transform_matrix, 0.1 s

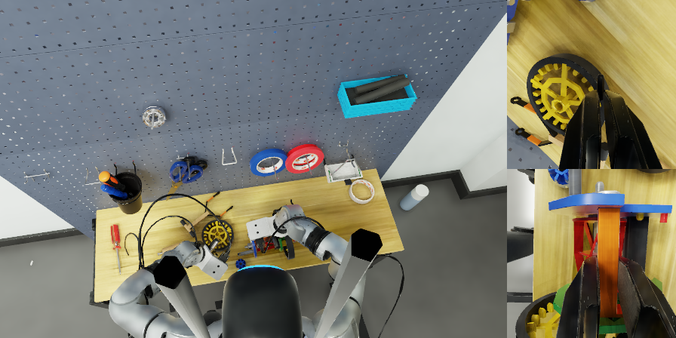R 280 -41 92, -6 36 -93, 98 21 1, 13. L 250 120 58, 23 -31 -92, -69 62 -38, 4. Camera 6 17 1128, 43 -3 -90, -4 -100 1
right matrix: -0.200 0.978 -0.064 0.280 0.910 0.209 0.358 -0.041 0.363 0.013 -0.932 0.092; gripper: 0.013
left matrix: -0.687 -0.690 0.228 0.250 -0.722 0.616 -0.314 0.120 0.076 -0.381 -0.921 0.058; gripper: 0.004

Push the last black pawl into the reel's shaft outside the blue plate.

right matrix: -0.398 0.915 -0.064 0.285 0.836 0.391 0.385 -0.039 0.377 0.100 -0.921 0.105; gripper: 0.000
left matrix: -0.737 -0.590 0.330 0.259 -0.672 0.586 -0.452 0.101 0.073 -0.555 -0.828 0.067; gripper: 0.000
